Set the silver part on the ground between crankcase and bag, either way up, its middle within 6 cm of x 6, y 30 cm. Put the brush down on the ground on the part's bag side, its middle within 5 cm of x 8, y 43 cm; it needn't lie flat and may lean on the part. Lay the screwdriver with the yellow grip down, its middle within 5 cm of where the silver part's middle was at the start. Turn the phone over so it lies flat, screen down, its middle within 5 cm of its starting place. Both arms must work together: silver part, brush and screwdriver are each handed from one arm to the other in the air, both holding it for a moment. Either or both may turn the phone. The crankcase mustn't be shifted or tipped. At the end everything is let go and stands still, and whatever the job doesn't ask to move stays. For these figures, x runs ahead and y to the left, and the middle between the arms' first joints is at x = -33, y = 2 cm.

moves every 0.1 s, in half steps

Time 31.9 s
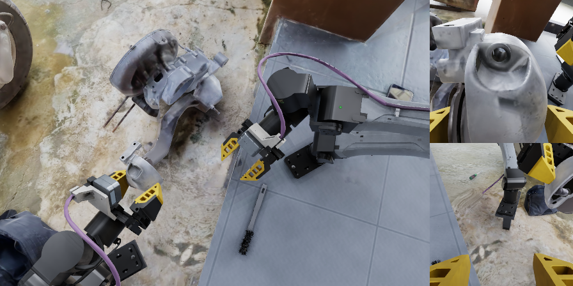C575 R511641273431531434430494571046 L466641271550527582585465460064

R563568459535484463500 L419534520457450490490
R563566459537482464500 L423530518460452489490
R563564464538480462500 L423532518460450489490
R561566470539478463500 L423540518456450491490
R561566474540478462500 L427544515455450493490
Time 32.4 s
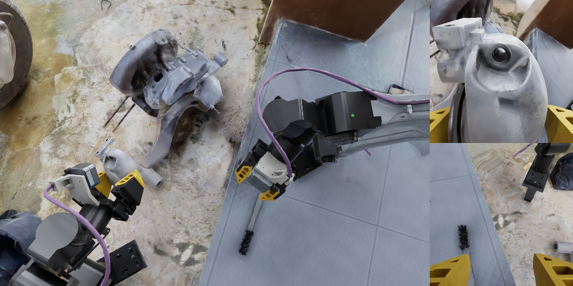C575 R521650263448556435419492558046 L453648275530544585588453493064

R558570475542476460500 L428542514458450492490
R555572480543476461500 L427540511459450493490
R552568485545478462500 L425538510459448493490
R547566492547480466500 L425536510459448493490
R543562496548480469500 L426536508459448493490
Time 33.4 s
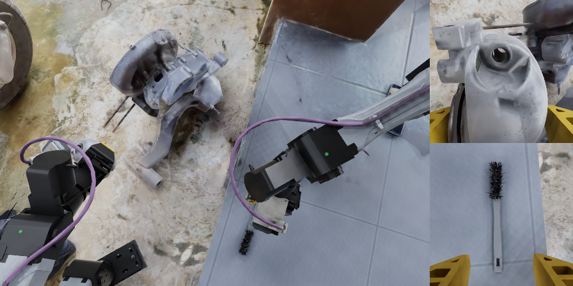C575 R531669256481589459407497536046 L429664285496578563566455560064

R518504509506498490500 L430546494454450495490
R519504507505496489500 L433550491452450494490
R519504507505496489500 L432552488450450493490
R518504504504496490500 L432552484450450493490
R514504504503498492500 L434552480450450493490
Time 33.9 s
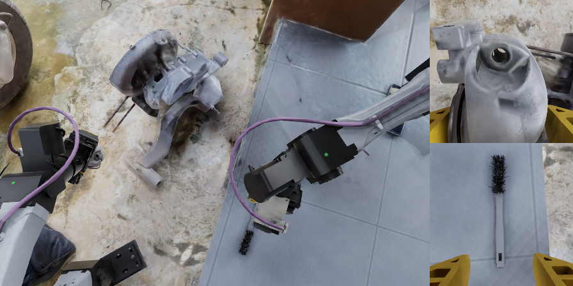C575 R532669257484591461407499536046 L418672291488589544543465583064

R509502501 L437554477449450492490
R504500498 L439556473447450490490
L442560468445450489490
L447562464445452487490
L452562460445452487490
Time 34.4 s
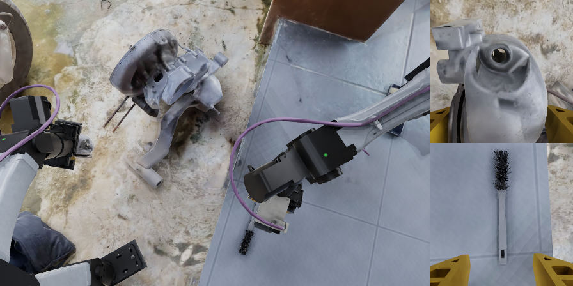C575 R533669257486591462407500536046 L404683298486596523512479597064

L455564458443452486490
L463566458442452483490
L467570455440450479490
L473572453441450477490
L481574448440450475490
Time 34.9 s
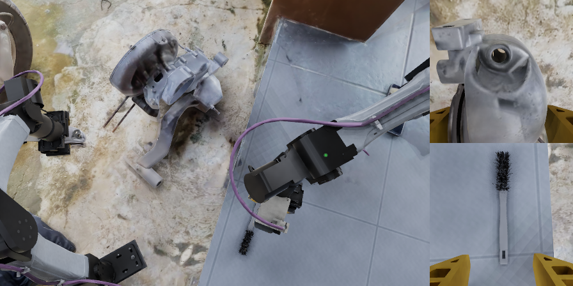C575 R533669257486591462406500535046 L393695305490599508486491599064

L495576447440450472490
L507574448440454472490
L518560438443462474490
L530550429447468476490
L535538421448472477490
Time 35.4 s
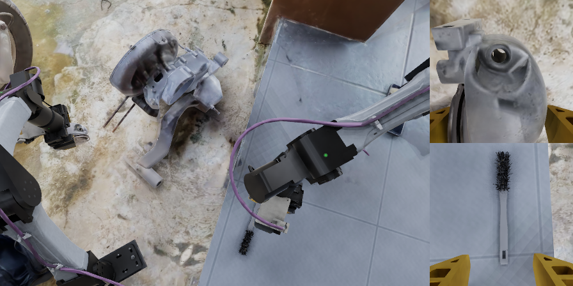C575 R533669257486591462406501535046 L389708312499600499465501594064

L536534423448476477490
L536532423450480478490
L535530418450482478490
L536524412449484480490
L536520412451486481490
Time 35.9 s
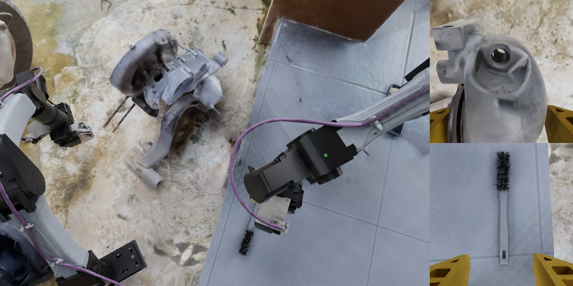C575 R533669257486591462406501535046 L389713314503600497457504590064

L535518414451488481490
L535518414451488481490
L535518414451488481490
L536514409451490481490
L534508404451492481490
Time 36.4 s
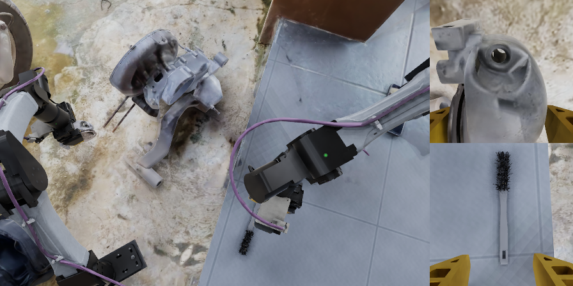C575 R533669257486591462406501535046 L389716316505600496454506589064

L535504402450494483490
L534502404451494484490
L534502404451494484490
L534504404451494484490
L534502404453496485490
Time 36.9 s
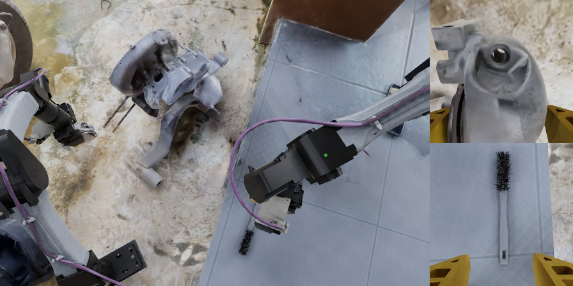C575 R533669257486591462406501535046 L390718315507600493453509588064

L533496410457496485490
L529488416462498486490
L527486427465500488490
L525486433470500488490
L522488443473500490490
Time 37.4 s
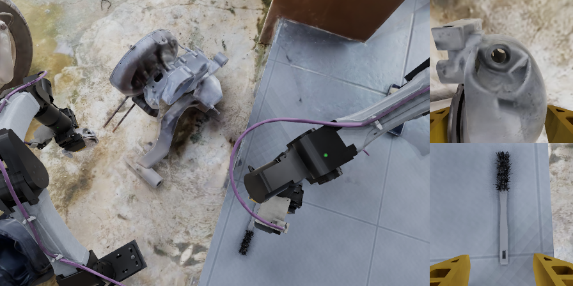C575 R533669257486591462406501535046 L392718310510598485452518586064

L519488451478500491490
L517490458481500493490
L514492466484500495490
L510494473489500495490
L507496481490500496490
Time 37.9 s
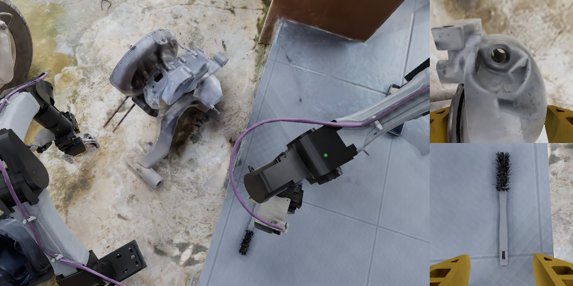C575 R533669257486591461406500535046 L393717305513597478452526584064

L505496489494500499490
L503498492
hold
hold
hold
R494522491511500493500 L499512502
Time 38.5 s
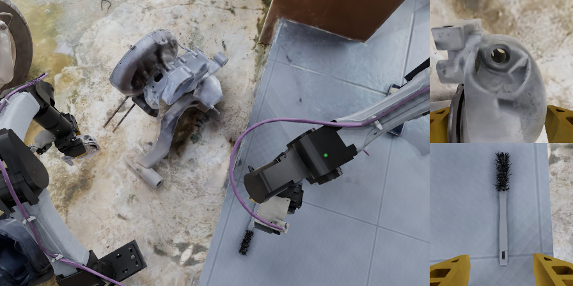C575 R533669257486591462406501535046 L394716304514596476453528584064

R486544482526502485500 L499524502
R478566475538502481500 L499536502
R472578478547506482500 L499548502
R478554493535510493500 L497542505
R480550494536510499500 L496544510
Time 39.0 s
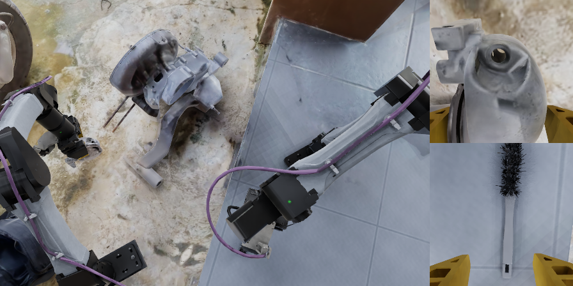C575 R531681250500598481406507532046 L394720303514595473453530583064

R483558497538508500500 L496548510506502501490
R486560496539506498500 L496546507506502501490
R491564506531506500500 L497550505
R493554515521508504500 L497548505
R492550516514506504500 L497546505
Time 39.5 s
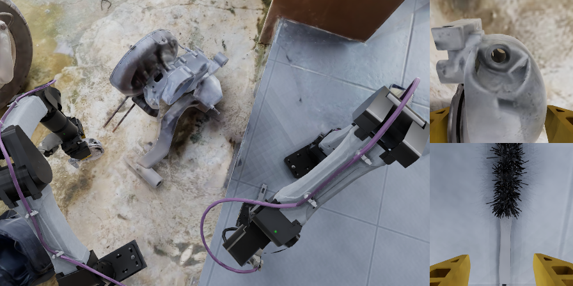C575 R529691246501600494406503533046 L394726304514596474453530583064

R499552521515504502500 L498544503
R507554526515504498500 L498538503
R514550530517504496500 L498534503
R516544531517504496500 L498532503
R518542532517502496500 L499532502
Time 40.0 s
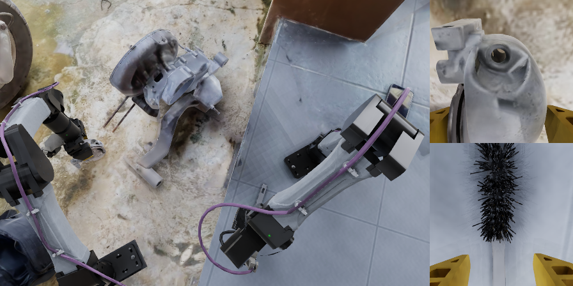C575 R527697244499600494406501534046 L394729304514596474453529583064

R519540533515502495500 L499532502
R518542535515502495500 L499532502
R520540536515502495500 L499532502
R520534536515504495500 L499528502
R520528536515504495500 L499524502
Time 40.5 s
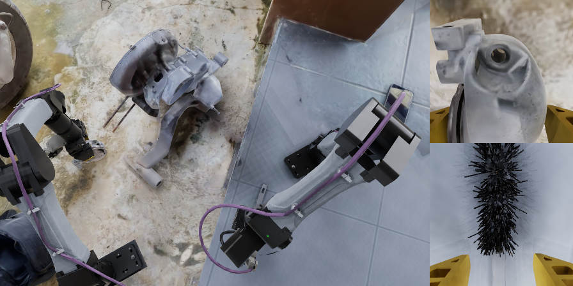C575 R527700244499600494406501534046 L394731304514596474453529583064

R520524536515502495500 L499520502
R520524536515502495500 L499520502
R522524537516502493500 L500518500
R518518532515502495500 L500514500
R512510522509502496500 L499506502
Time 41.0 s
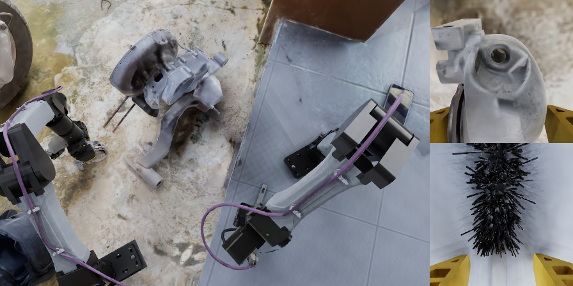C575 R528702247499600498406500535046 L394734304514596475453528583064

R508504514507502497500
R508502510
R506500506
R506500506
R506500506
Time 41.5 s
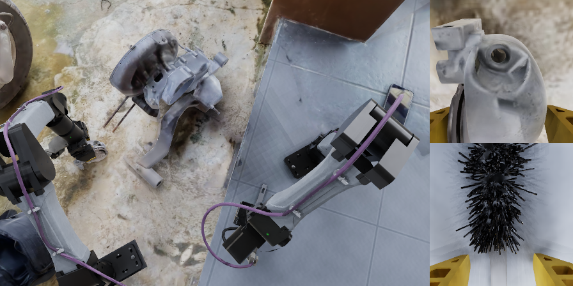C575 R528703248500600500406500535046 L394734304513596476453528584064

R504500505
R503500502
hold
hold
hold
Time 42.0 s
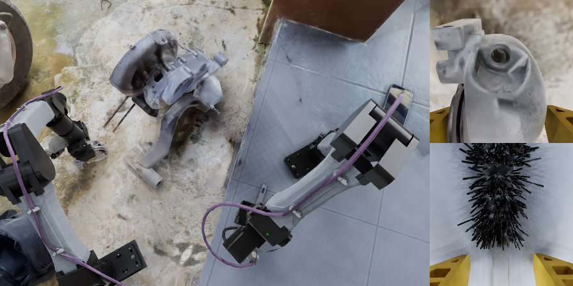C575 R529703248501600501406500535046 L394734304513596476453528584064

hold
R498498499499500502460 L500498500500498500523
R498498499499500502460 L500498500500498500523
R498498499500500500474 L500498500500500500520
R498498499499500502486
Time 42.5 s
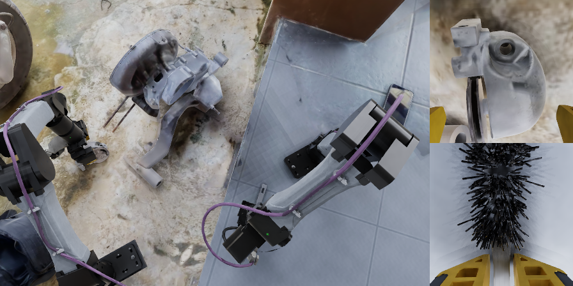C575 R529703248501600501406500535014 L394734304513596476453528584085

R498498499499500502486
R498498499499500502486
R498454499496500502490 L502450501
R497412498493500503490 L502400501
R493392496479504508490 L507364500507510504472
R483384489463508517490 L513338506516518508472
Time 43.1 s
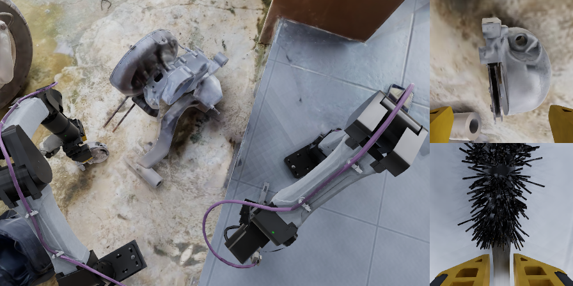C575 R529694249499600498407500536014 L394723304513596476454527584066

R481404493454510521490 L527354498522532509485
R483426497451510519490 L542388482520540510500
R493458496462504512490 L542442479512536507500
R486462489462504516490 L543456484515540510500
R472452480455504524490 L539452491522542514500
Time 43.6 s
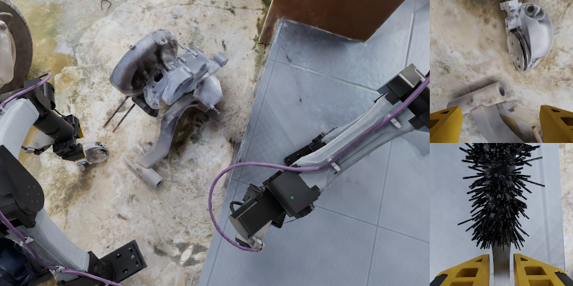C575 R528684252491597480411501545015 L401704299509598483470519593058

R469454478458502526490 L526456500524534515500
R457442478452504531490 L530442512533538516500
R451436476449504536490 L535440515539542517500
R447430483444506540490 L547440501539548517500
R441418485443506547490 L552432504543550518500
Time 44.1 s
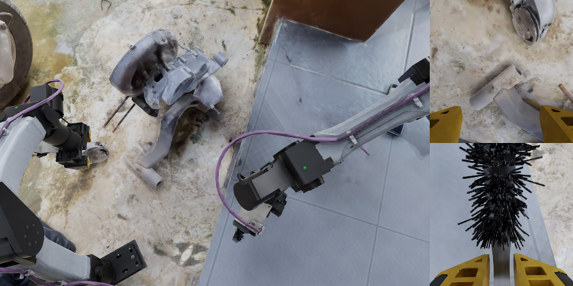C575 R524678255476589461416502555015 L411693293503600495493505600058

R435412483441506548490 L550434510545550519500
R432408484442506551490 L547438511547550520500
R430402487443506554490 L547442511548550518500
R430396492442506556490 L547442511548548518500
R427388497443506557490 L545442514550546517500
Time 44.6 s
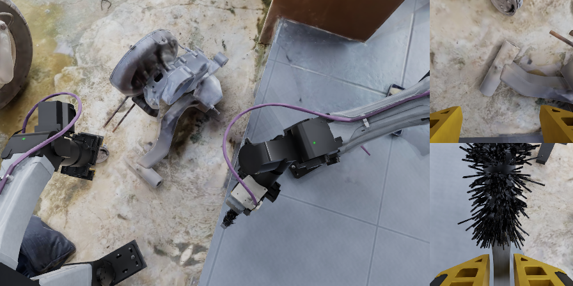C575 R516670259455570444423502564015 L423682287499599515523485596058

R427380499442506558490 L547442515550546517500
R429372505443504561490 L544442516552546516500
R430364510445504562490 L546442517553546517500
R447380505458498556490 L529456525544532513500
R453376508462496557490 L528456527542530512500
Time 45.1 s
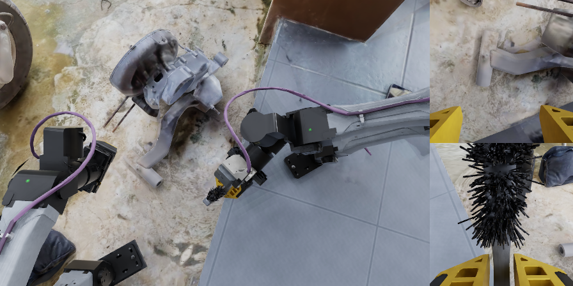C575 R505658264437543435431507572015 L432674283501594535547469583058

R454376514462496557490 L530456528545530511500
R459386517467498553490 L529458525543528510500
R460384522470498552490 L532450525546530510500
R461376528471496555490 L532446527547530511500
R465380530474496552490 L533450526546528510500
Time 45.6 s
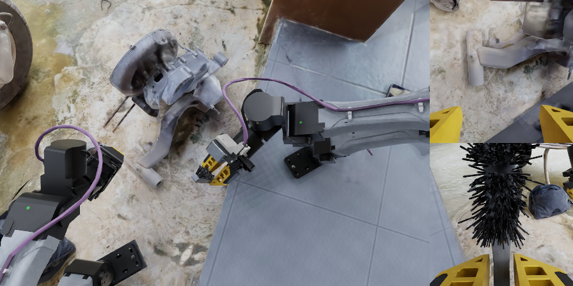C575 R496647270428520434434510575015 L437669280506588547561460568058

R473384528477494552490 L539444524550532510500
R482386524482492552490 L542436524555534511500
R493400515487492546490 L548430521560538509500
R502416504496492540490 L551424520563540509500
R509428494501492536490 L552422518563540509500
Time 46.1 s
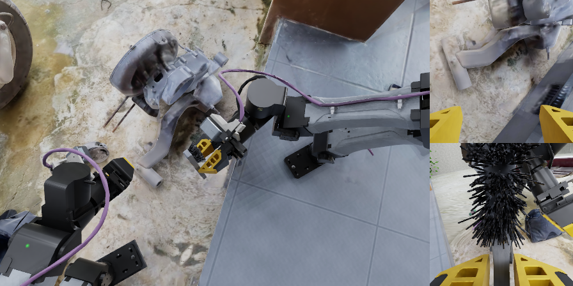C575 R492639275426504433434512574015 L445662277515577562576451542058

R510440495503494530490 L554422520563540509500
R507446497504494528490 L555420518564540507500
R507450497505494527490 L554420515564538507500
R507452497505496527490 L555418513567538506500
R506456499504498524490 L556416512567538506500
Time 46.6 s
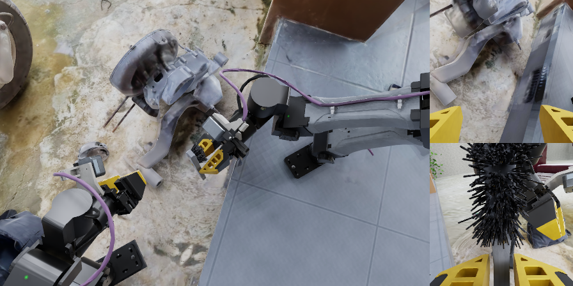C575 R492636274427500431432509572015 L454656273530562573586449508058

R504460500503498521490 L552418511567538506500
R502468501503500518490 L553418510570536506500
R502474501503500514490 L555422506570536506500
R500482500502500508490 L558422501570538506500
R500490500 L557418500571536504500
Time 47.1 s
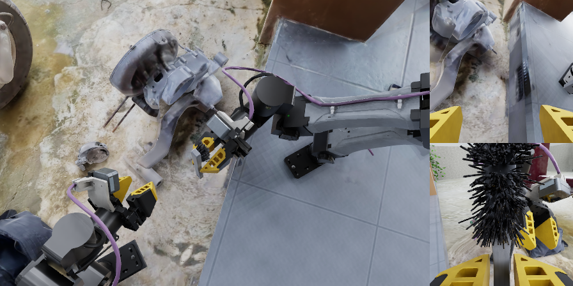C575 R493632274428496431431503572015 L463652270545546577587459474058

R499492502 L555420499572536502500
R499492502 L558420494572536502500
R499494502 L559420489573536501500
L548420495561528496500
L544420494558524494500
